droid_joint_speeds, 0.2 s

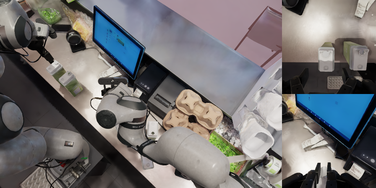R joints 2 38 65 -113 -94 144 83, 370 324 229, 49 46 -74, 67 -74 -2, 17. L joints 35 -17 22 -137 8 121 51, 238 689 277, 0 0 -100, 0 -100 0, 71. Camera 155 -29 1106, 28 26 -92, 67 -74 0

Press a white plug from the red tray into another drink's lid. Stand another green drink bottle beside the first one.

[0.03, 0.03, -0.05, -0.01, -0.08, 0.01, 0.06, 1.00, 0.00, 0.00, 0.00, 0.00, -0.01, 0.00, 0.00, 0.20]
